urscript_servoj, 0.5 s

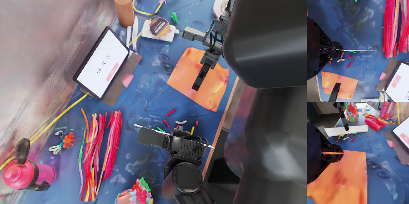R joints 16 -68 41 -108 -94 26 -2, 133 -197 33, 5 58 -81, -6 -81 -59, 6. L joints 27 19 -28 -120 71 44 56, 139 21 37, 15 -26 -96, 13 -95 27, 1. Camera 147 188 949, 12 -27 -96, -92 -40 0
servoj([0.2720, -1.1887, 0.7208, -1.8859, -1.6464, 0.4522, -0.0270]) # right
rq_move(241) # right
servoj([0.4714, 0.3263, -0.4873, -2.0866, 1.2452, 0.7751, 0.9838]) # left
rq_move(252) # left

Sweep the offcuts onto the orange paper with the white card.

servoj([0.3032, -1.1661, 0.6747, -1.8261, -1.5962, 0.4892, 0.0075]) # right
rq_move(255) # right
servoj([0.3143, 0.2445, -0.6326, -1.9762, 1.2322, 0.8452, 1.0476]) # left
rq_move(255) # left
